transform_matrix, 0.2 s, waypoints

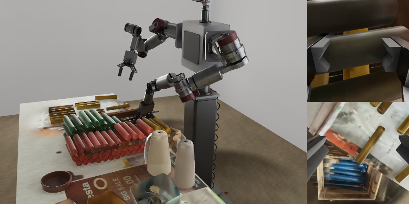R 310 -473 256, 31 2 -95, 63 -76 19, 82. L 285 -137 61, -4 -56 -83, -99 -7 10, 42. Camera 894 1739 911, -32 -88 -34, -94 34 0
right matrix: 0.716 0.627 0.307 0.310 0.655 -0.756 0.016 -0.473 0.243 0.189 -0.951 0.256; gripper: 0.082
left matrix: 0.111 -0.993 -0.042 0.285 -0.824 -0.068 -0.562 -0.137 0.555 0.097 -0.826 0.061; gripper: 0.042

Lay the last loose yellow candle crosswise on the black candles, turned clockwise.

right matrix: 0.716 0.627 0.307 0.310 0.655 -0.756 0.016 -0.473 0.243 0.190 -0.951 0.256
left matrix: 0.111 -0.993 -0.041 0.283 -0.824 -0.069 -0.562 -0.137 0.556 0.096 -0.826 0.094; gripper: 0.041
